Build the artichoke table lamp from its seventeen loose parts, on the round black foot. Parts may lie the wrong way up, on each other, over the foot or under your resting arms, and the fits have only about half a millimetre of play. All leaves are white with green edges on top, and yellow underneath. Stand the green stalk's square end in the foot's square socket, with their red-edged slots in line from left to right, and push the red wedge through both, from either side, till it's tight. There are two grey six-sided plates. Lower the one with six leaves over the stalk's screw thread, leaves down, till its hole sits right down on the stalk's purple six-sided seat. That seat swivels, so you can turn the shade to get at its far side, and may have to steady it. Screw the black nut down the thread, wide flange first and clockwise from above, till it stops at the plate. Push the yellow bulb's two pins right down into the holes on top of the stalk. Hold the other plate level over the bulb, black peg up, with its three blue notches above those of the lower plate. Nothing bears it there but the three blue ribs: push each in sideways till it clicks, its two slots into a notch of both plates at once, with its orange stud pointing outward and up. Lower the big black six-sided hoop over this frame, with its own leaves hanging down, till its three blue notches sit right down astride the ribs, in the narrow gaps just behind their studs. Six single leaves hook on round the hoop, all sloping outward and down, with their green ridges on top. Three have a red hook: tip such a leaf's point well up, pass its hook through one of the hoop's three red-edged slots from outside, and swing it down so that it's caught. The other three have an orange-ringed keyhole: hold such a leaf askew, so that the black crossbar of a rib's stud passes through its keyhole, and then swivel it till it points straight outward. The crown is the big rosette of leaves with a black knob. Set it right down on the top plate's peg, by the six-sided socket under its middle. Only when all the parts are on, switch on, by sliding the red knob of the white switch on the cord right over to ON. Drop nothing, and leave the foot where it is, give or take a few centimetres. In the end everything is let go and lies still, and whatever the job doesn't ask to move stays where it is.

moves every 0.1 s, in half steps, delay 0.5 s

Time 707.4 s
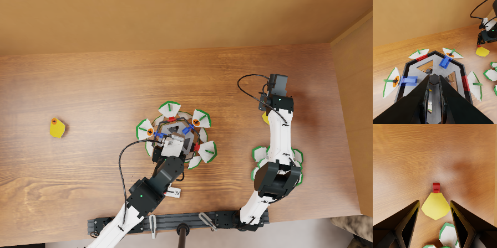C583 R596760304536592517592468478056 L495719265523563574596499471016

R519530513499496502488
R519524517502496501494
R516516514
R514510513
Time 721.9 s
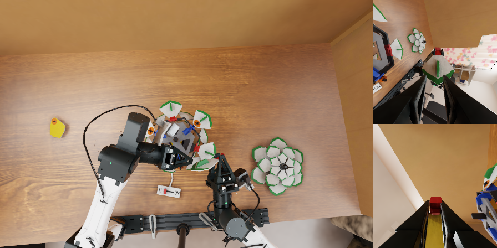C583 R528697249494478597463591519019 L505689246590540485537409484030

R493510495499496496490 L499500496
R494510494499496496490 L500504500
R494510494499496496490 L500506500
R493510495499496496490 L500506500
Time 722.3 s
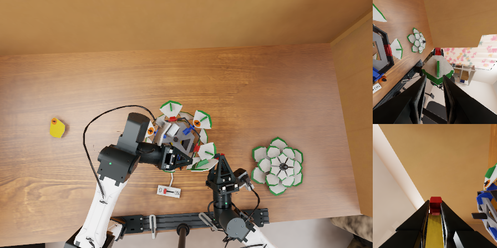C583 R528697249494478597463591518019 L505689246591539485537409484030

R493510495499496496490 L500506500
R493510495499496496490 L500504500
R493510495 L500504500
R495510496
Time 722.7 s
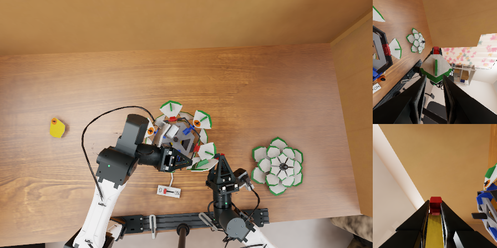C583 R528697249494478597463591518019 L505688245591539485537408483030

R496508494
R496508494
R493510495
R493510495
R493510495
R493508495
R493508495
R496508494
R496506494
R496508494
R493508495
R493510495
R493510495
R496508494
R496508494
R493508495
R493510495
R493508495
R494508494
R496508494
R496508494 L506504500501504503500
R493510495 L511508500501506503500
R493510495 L530510506502510505500
R493510495 L546512514502514505500
R493508495 L554514517502514505500
R493508495 L550514515503510503500
R496508494 L532508511506504502500
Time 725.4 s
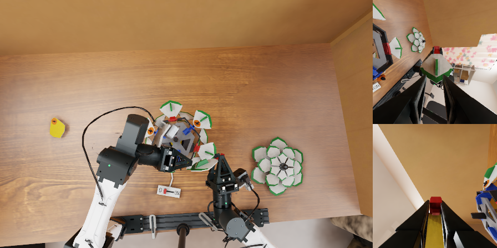C583 R528697249494478597463591518020 L505689244590539484537408484030

R496508494 L527504503
R493508495 L523504495
R493510495 L517508489
R493508495 L513508488496498505500
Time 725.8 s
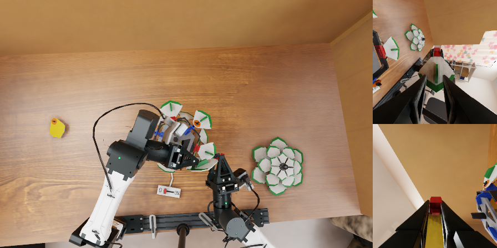C583 R528697249494478597463591518020 L511691245589540478537409483030

R496508494 L514504490
R496508494 L517504489
R496508494 L512504489
R493510495 L507500492
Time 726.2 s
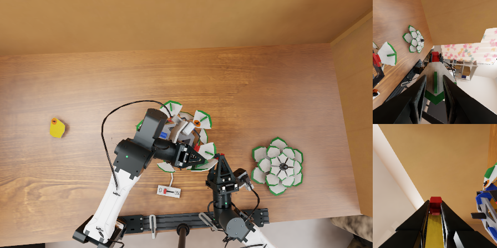C583 R528697249494478597464591518020 L515692246589540477536409481030

R493510495 L504498495
R493510495 L499494497
R493508495 L494492500502498501500
R493508495 L494490500
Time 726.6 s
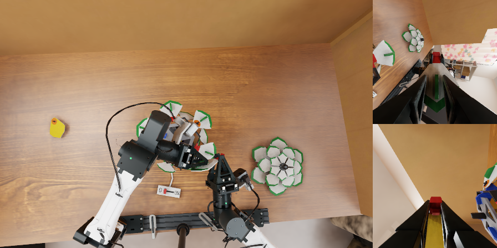C583 R528697249494478597464591518020 L517693245589540477536409481030

R496508494 L497490497
R496508494 L497490497
R496508494 L497490497
R493510495 L499490497
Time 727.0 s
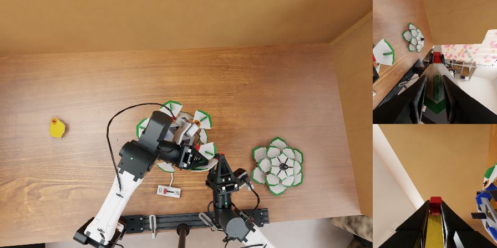C583 R528697249494478597464591518020 L517693245589540477537409482030

R493510495 L499490497
R493510495 L499490497
R496508494 L499490497
R496508494 L499490496
R493508495 L499490497
R493510495 L499490497
R493510495 L499490497
R496508494 L499490497
R496508494 L499490497
R495508496 L499490497
R493510495 L499488497
R493510495 L501490498
R495508496 L501490498
R496508494 L501490498
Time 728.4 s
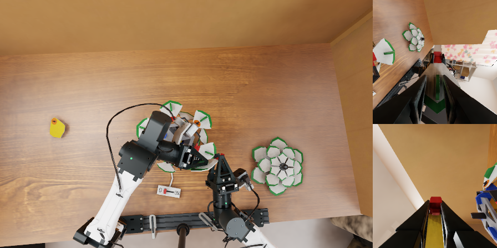C583 R528697249494478597464591518019 L517693245589540477537409483030

R496508494 L501490498
R495508496 L501490498
R495510496 L501490498
R495508496 L501492498
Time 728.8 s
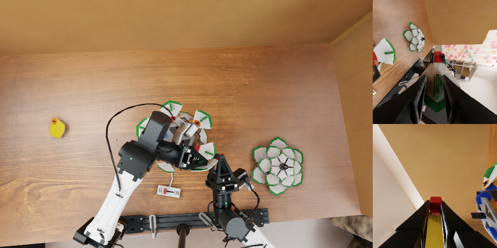C583 R528697249494478597464591518020 L516693245588541477538409483030

R495508496
R495508496
R496508494
R496508494
R495508496 L502502501500498500471
R493510495 L502502501500498500471
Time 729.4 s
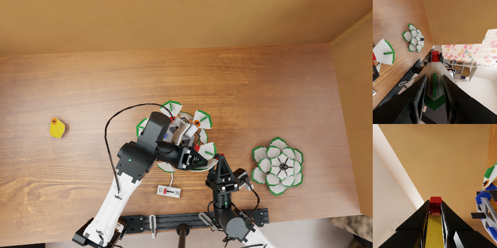C583 R528697249494478597464591518020 L516692245589540478537409481030

R493510495 L500502500498498499491
R495508496
R496508494 L500504500
R496508494 L500504500
R495510496 L500504500
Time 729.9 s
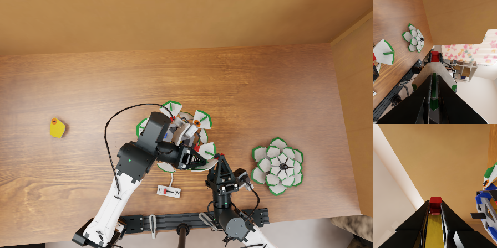C583 R528697249494478597463591518020 L516692245589540478537409481005

R495510496 L500504500
R495510496 L500504500
R495510496 L500504500
R495510496 L500504500
R495510496 L500506500
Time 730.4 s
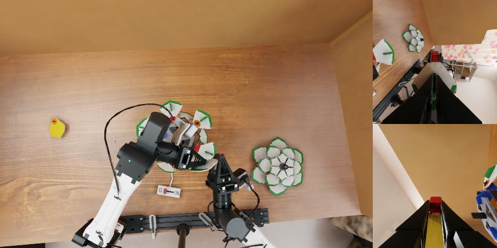C583 R528697249494478597463591518020 L516692245589540478537409481006

R495508496 L500506500
R495510496 L502506501
R495510496 L502506501
R495510496 L502506501
R495512496 L502506501
R495512496 L502506501
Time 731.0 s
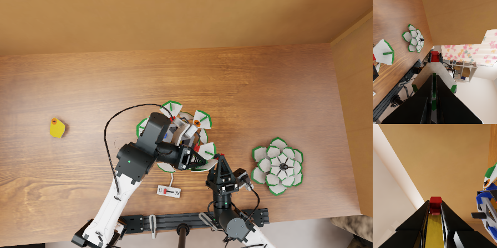C583 R528697249493478597464591518020 L516691245589540479537409481006

R494512498 L502506501
R494512498 L499504502
R494510498 L499504502
R495510496 L501504503
R495510496
R495510496 L502504501
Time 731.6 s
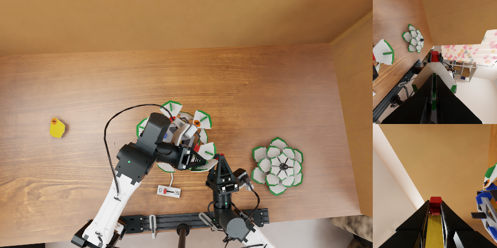C583 R528697249493478597464591518019 L516692245589540479536409481006

R494510498 L502504501
R494510498 L499504502
R494510498 L499504502
R494508498499498497526 L499504502
R494504498499498497526
R496504499501498498520
L500504500
L500504500
L500504500
R498504487 L500504500
R500506477 L500504500
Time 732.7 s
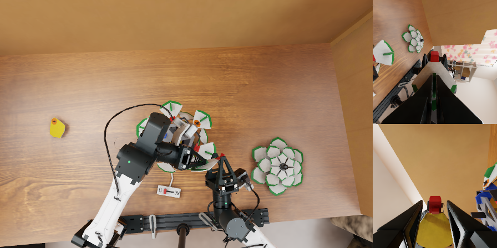C583 R528697249493478597464591518044 L516691245589540479536409481006

R503510461 L500504500
R509508455 L500504500
R514510460498506499500 L500504500
R517510468496510499500
R517510474496510499500
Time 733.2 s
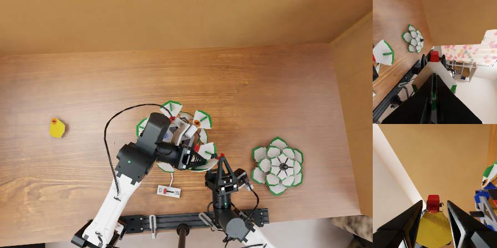C583 R527698248491478597464592517045 L516691245589540479536409481006

R514512479497508497500
R515512482497508497500
R512508483499506497500
R510508482499506497500
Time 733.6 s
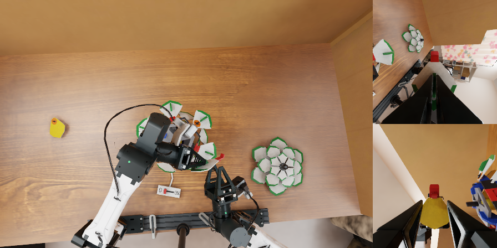C583 R527699241489476597462591518045 L516692245589540479536409482006

R508510484498506495500
R506510487496506492500
R506510494496506492500
R505508498498504495500
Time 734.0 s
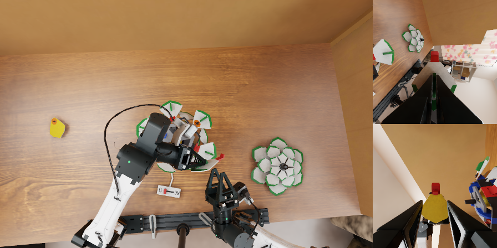C583 R528699237490477597462591518045 L516692244589540479537409482006

R504506499
hold
hold
hold
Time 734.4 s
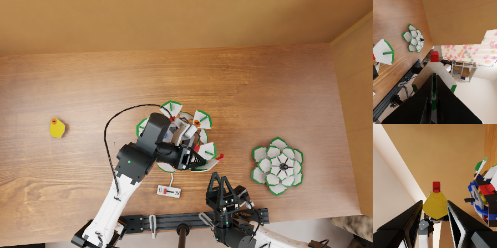C583 R528700234491477597462590518045 L516692244589540479537409482006

hold
hold
hold
hold
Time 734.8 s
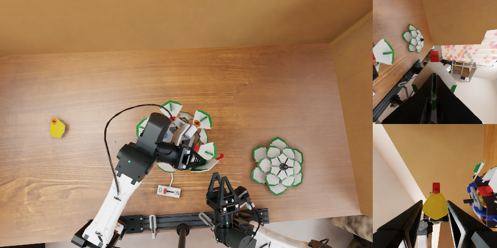C583 R529700234492477597463591518045 L516692245589540479537409482006

hold
R506498506503494484500 L480486495509504510496
R514496513506488470500 L459472490517506519496
R527478520514476460500 L430468495551510518496
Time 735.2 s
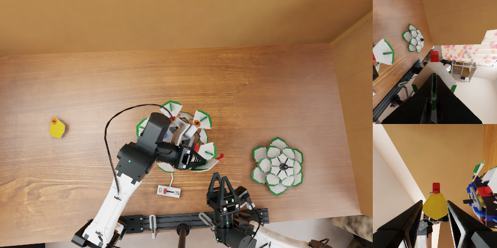C583 R529701234492477597463591518045 L516692245589540479537409482006

R527456520519464458500 L405478499581512516496
R513440517522450450494 L386506492596514523496
R493434508524434443494 L374518479601516531496
R478446503522428431491 L367540469590516546496
R478458503519426420493 L366562472574514560496
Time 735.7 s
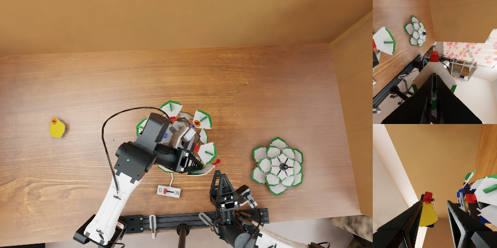C583 R533707238489484598488598515045 L511689241585547475544412482006

R481468506516424406500 L369586480558512571496
R487470508517422398500 L370598484545510579496
R489464502521422397494 L374606486536510578496
R487464495526424401494 L374608486531510576496
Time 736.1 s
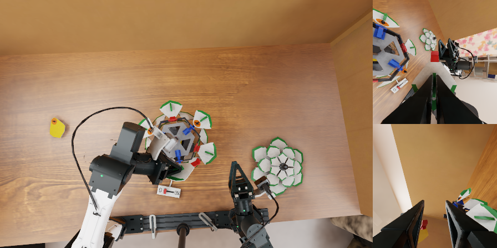C583 R544703244478483596510598520036 L493691238578563494550433445006

R490460492538428403500 L387608490525510568496
R503450499549434401500 L398606494519508562496
R521442514561440398500 L433570511513506547496
R534446524564446395500 L463534527511502536496
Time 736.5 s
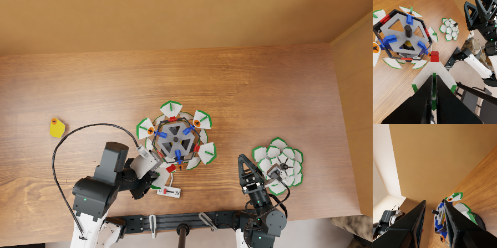C583 R548703250458498591537591519031 L478702234557582505561462430006

R542452532565452400500 L486506533509500522496
R545458535563456405500 L498498531507498515496
R543472534556466418500 L500484530509498510496
R539482528546476434500 L502480526513496506496
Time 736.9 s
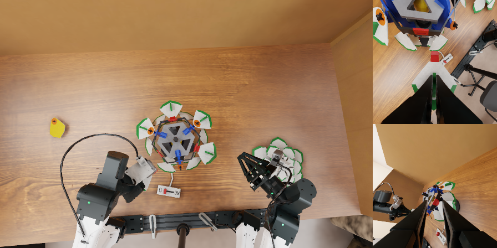C583 R549703251432524569559573533027 L463721231528595510563489423006

R529486519531484454500 L499482521511494506496
R526486517522488467500 L498484518508494507496
R522488516515492476500 L500484519509494505496
R520488515513496481500 L498486518507494505496
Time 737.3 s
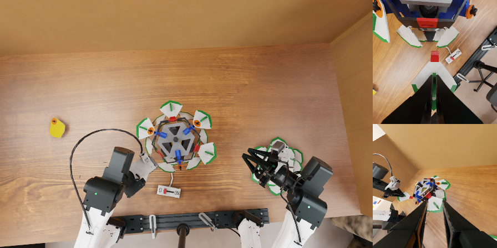C583 R553699254428537559569546556027 L463723234522597509562494422006

R519488513510498484500 L495486513507494505496
R517486512508498488500 L494488511507494505496
R515486512507500492500 L493488508506494506496
R513486511506500496500 L493490508506496506496
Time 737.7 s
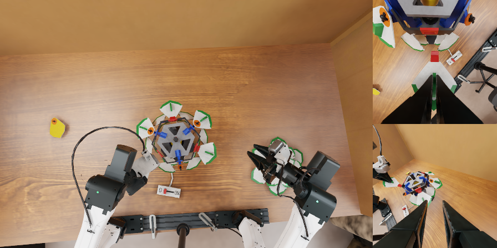C583 R556698256432546557570520568027 L464722237521597511562495422006

R509486510 L493490508507496505496
R509486510 L491490507507494505496
R509486510 L491490507507494505496
R509486510 L491490507507494505496
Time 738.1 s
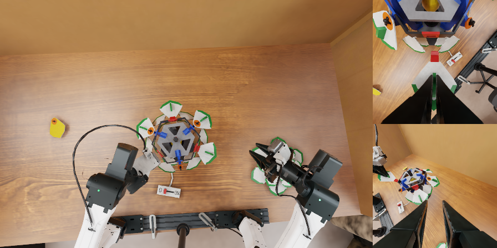C583 R557698257434549557570513570027 L465721237521597511562495422006

R509486510 L491490507507494505496
R509486510 L491490507507496505496
R508488507 L494490506507496505496
R505492504 L494492504505498504496
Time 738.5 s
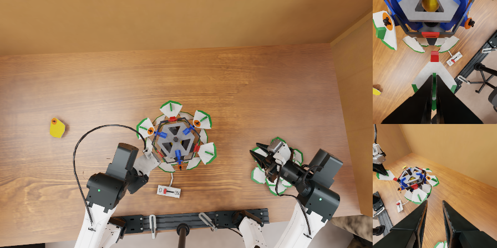C583 R558698257434550556570512571027 L465721237521597511562495422006

R501494503 L497492503
R501494503 L497492503
R501494503 L497494501
R502496501 L497496501
R502496501 L497496501
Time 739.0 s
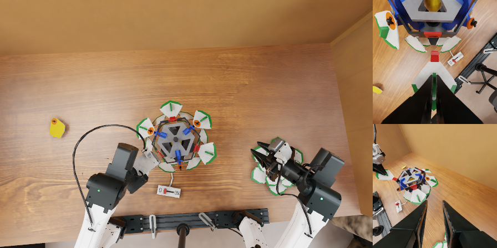C583 R558697258434550557570511571027 L464721238519597512563497422006

R502496501 L497496501
R502496501 L497496501
R502496501 L497496501
R502496501 L497496501
R501496503 L497496501
R499496502 L500496500
L500494500
L500494500
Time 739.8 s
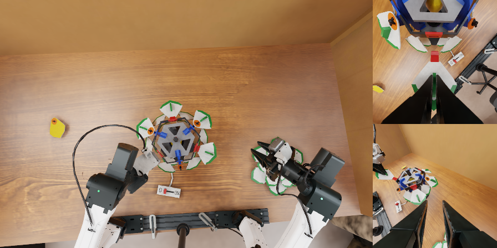C583 R558697258434550557570511571027 L464721238519597513563498423006

L500496500
hold
hold
L503494503
L508492507
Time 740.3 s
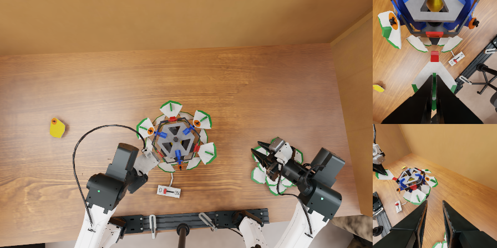C583 R558697258434549557570511571027 L464720238518597513563499423006

L513490511
L515496512500498500496
L509500510
L507500509
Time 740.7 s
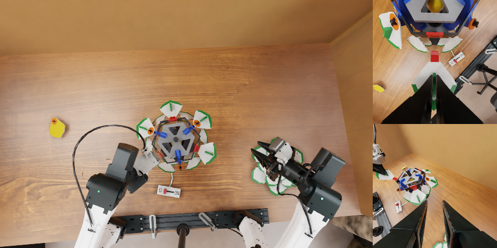C583 R558696258434549557570511571027 L464720238518597514564499423006

L509498511
L509498510
L509498510
L511498510
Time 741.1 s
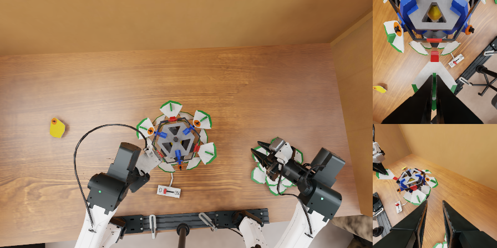C583 R558696258434549557570511571027 L466718240519597515563500423006

L510500508
L505504504
L501504503
L499504502
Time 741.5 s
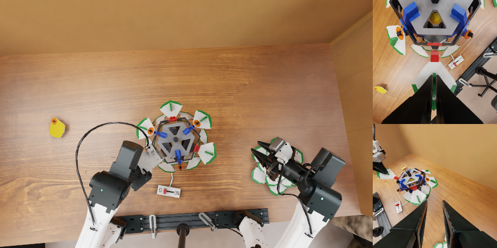C583 R558696258434549557570511571027 L467717241519597516564500423006

L499504502
L499504502
L499504502
L499504502
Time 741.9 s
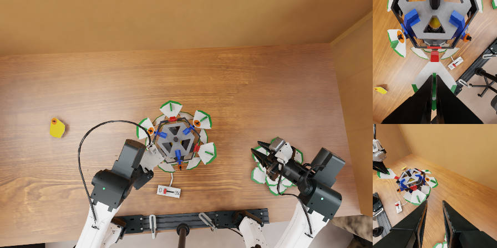C583 R558696258434549557570511571027 L469717242519597516564500423006

L499504502
L499504502
L499504502
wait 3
L502500505503500499496
L506498508505500498496
L507500511
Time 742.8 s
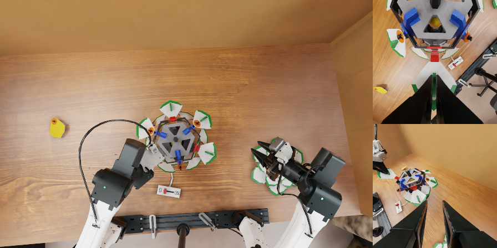C583 R558696258434549557570511571027 L469717242518597515564500423006

L507500511
L509502511
L511504512
L511500510500502500496
L513498506
L514496509
